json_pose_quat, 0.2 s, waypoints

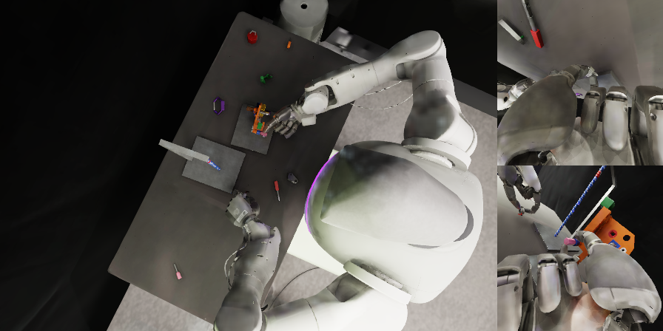R 385 -109 119, 32 93 17, 4 -19 98, 28, tips -52 -68 199, -49 -103 198, -29 -70 100, -9 -76 95, 8 -85 85. L 352 129 48, 4 -32 -95, 99 14 -1, 8, tips -41 89 189, -40 103 189, -23 78 97, -4 79 90, 17 85 83. Camera 347 107 1089, 4 -9 -100, -90 -44 0
{"right": {"position": [0.385, -0.109, 0.119], "rotation": [0.088, 0.135, 0.629, 0.761], "gripper": 0.028, "thumb": [-0.052, -0.068, 0.199], "index": [-0.049, -0.103, 0.198], "middle": [-0.029, -0.070, 0.100], "ring": [-0.009, -0.076, 0.095], "little": [0.008, -0.085, 0.085]}, "left": {"position": [0.352, 0.129, 0.048], "rotation": [0.121, 0.645, 0.746, -0.111], "gripper": 0.008, "thumb": [-0.041, 0.089, 0.189], "index": [-0.040, 0.103, 0.189], "middle": [-0.023, 0.078, 0.097], "ring": [-0.004, 0.079, 0.090], "little": [0.017, 0.085, 0.083]}}

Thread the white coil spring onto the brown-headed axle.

{"right": {"position": [0.385, -0.109, 0.118], "rotation": [0.086, 0.135, 0.627, 0.762], "gripper": 0.030, "thumb": [-0.052, -0.069, 0.199], "index": [-0.049, -0.102, 0.198]}, "left": {"position": [0.353, 0.129, 0.063], "rotation": [0.126, 0.642, 0.748, -0.110], "gripper": 0.000}}
